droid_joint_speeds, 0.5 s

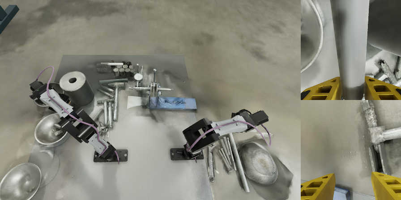R joints -73 73 58 -48 -20 38, 144 -496 157, 46 -30 -84, -84 18 -52, 45. L joints 51 96 89 -69 12 -18, 254 484 181, 31 6 -95, 88 -40 26, 24. Camera -193 20 969, 52 -3 -85, -3 -100 2

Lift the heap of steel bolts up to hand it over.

[-0.83, 0.30, 0.17, -0.34, 0.36, 0.23, 0.52, 0.37, 0.43, 0.37, -0.28, -0.27, -0.06, 1.00]
